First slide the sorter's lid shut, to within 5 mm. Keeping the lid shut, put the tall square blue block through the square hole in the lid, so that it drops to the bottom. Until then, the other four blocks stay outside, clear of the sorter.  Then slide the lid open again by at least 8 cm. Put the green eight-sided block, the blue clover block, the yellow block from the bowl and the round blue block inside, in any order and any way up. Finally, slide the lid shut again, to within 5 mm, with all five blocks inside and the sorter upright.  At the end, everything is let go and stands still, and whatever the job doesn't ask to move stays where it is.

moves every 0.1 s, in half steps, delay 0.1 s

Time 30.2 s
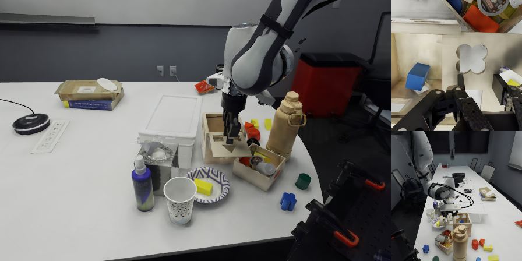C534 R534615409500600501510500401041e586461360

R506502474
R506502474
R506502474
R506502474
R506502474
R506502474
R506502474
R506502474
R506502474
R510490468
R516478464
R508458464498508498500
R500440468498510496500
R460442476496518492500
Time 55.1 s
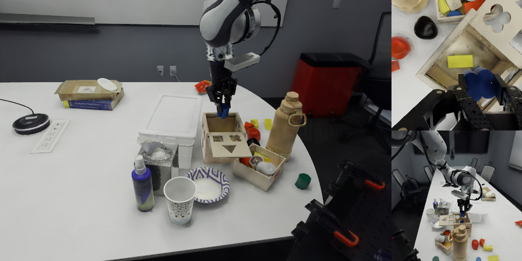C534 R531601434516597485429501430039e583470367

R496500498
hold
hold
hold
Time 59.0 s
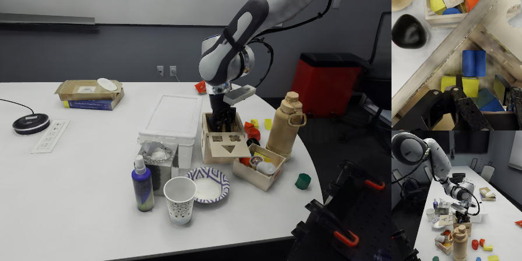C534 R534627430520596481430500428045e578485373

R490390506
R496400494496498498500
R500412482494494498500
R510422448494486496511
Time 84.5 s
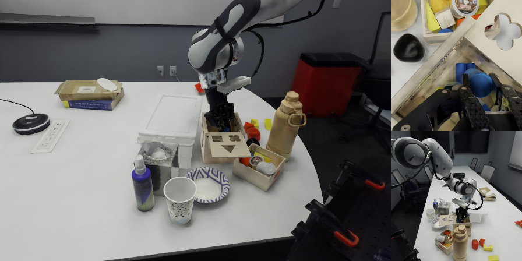C534 R534622426530590468429499429029e576490374

R508508510506498502514
R506506512506498502506
R508504510506498502506
R508504510
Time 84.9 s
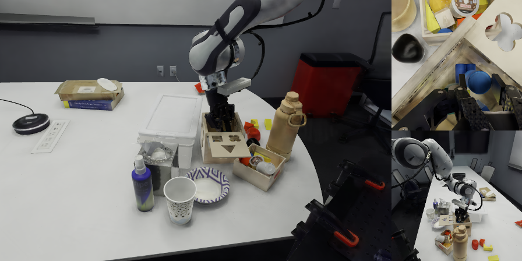C534 R534623426530590469430499429036e576490374

R508502508
R508500504
R506496502
R504494500
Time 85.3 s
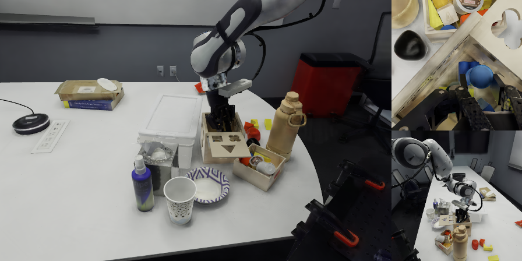C534 R535624427529591471430500429035e576489374

R502494500
R500496500
hold
hold
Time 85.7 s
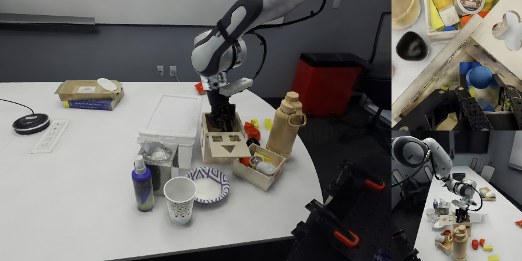C534 R535623427529591471430500429035e577488374

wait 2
R500490498
R500480498
R494464502
R490452506
R486436510
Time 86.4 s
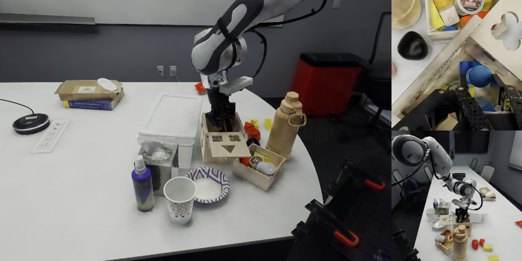C534 R535621428529592472430500429035e577487373

R484426512
R486426506496496498500
R488430500498492500500
R492428470502478504500
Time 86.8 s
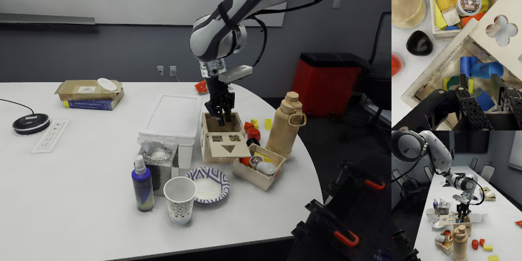C534 R533612431528592473430500428035e578482372

R498422442506466508500
R503438390510446518465
R505454398510454516465
R515468364512442522469
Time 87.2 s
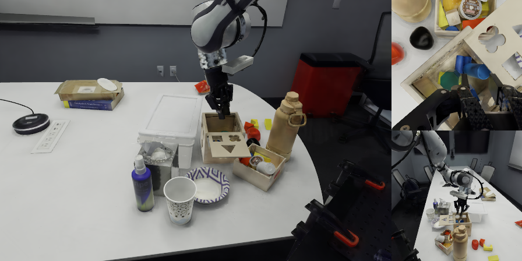C534 R531603425527594481443500418026e580472366

R521480342512428530480
R525490318514412540490
R530492304510414540500
R534490304506420538500
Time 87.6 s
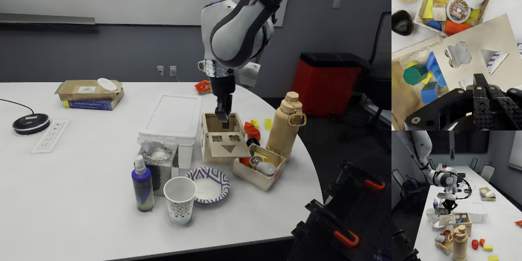C534 R531603405516599495475499403000e586457355

R531510344504442528500
R527530388502460520500
R516564446502478512500
R504590486500488506500
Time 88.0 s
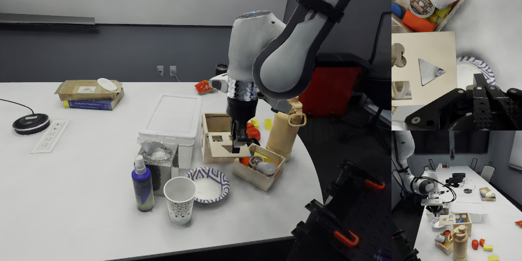C534 R536606380503600500504499400000e591450347

R492586526500494502500
R484580554
R473556584
R469534606
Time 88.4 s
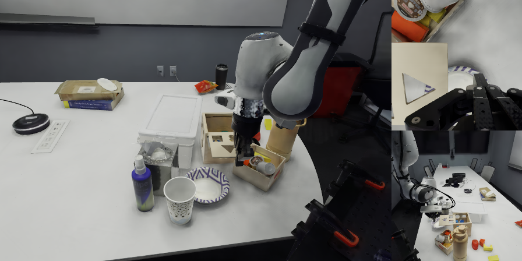C534 R538616380502600499508499400000e588454352

R469520618
R477514624
R479514622
R479514618
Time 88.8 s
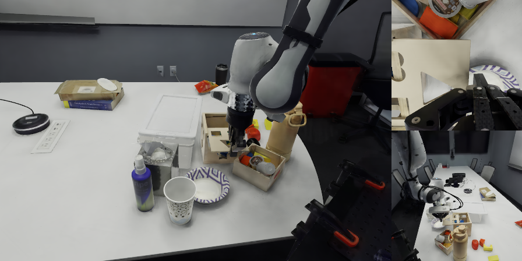C534 R536617394501600501508501400000e587459358

R477514596
R477514578
R478514560
R480512548
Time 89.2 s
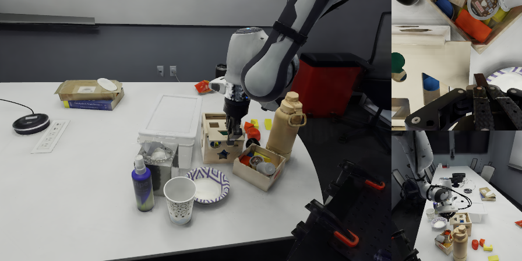C534 R536617407501600502508502400000e588462363

R480512534
R482512524
R484512516
R484510512
